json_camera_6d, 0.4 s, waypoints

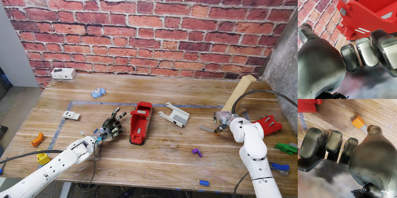R 339 143 977, -10 59 80, -29 75 -59, 43, tips -3 -135 247, -2 -188 249, 12 -136 156, 36 -137 150, 50 -146 133. L -131 71 987, 75 -66 6, 21 32 92, 94, tips -53 120 230, -54 229 225, -16 150 130, 6 152 125, 21 163 111. Camera 880, 0 -68 -74
{"right": {"position": [0.339, 0.143, 0.977], "rotation": [0.951, 0.295, -0.093, -0.291, 0.751, -0.593], "gripper": 0.043, "thumb": [-0.003, -0.135, 0.247], "index": [-0.002, -0.188, 0.249], "middle": [0.012, -0.136, 0.156], "ring": [0.036, -0.137, 0.150], "little": [0.050, -0.146, 0.133]}, "left": {"position": [-0.131, 0.071, 0.987], "rotation": [0.626, 0.680, -0.382, 0.210, 0.324, 0.922], "gripper": 0.094, "thumb": [-0.053, 0.120, 0.230], "index": [-0.054, 0.229, 0.225], "middle": [-0.016, 0.150, 0.130], "ring": [0.006, 0.152, 0.125], "little": [0.021, 0.163, 0.111]}}

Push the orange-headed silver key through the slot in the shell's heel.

{"right": {"position": [0.356, 0.148, 0.985], "rotation": [0.924, 0.368, -0.106, -0.353, 0.708, -0.612], "gripper": 0.042, "thumb": [-0.003, -0.135, 0.247], "index": [-0.002, -0.188, 0.249], "middle": [0.012, -0.136, 0.156], "ring": [0.036, -0.137, 0.150], "little": [0.050, -0.146, 0.133]}, "left": {"position": [-0.133, 0.075, 0.990], "rotation": [0.626, 0.681, -0.380, 0.201, 0.330, 0.922], "gripper": 0.096, "thumb": [-0.053, 0.120, 0.230], "index": [-0.054, 0.229, 0.225], "middle": [-0.016, 0.150, 0.130], "ring": [0.006, 0.152, 0.125], "little": [0.021, 0.163, 0.111]}}
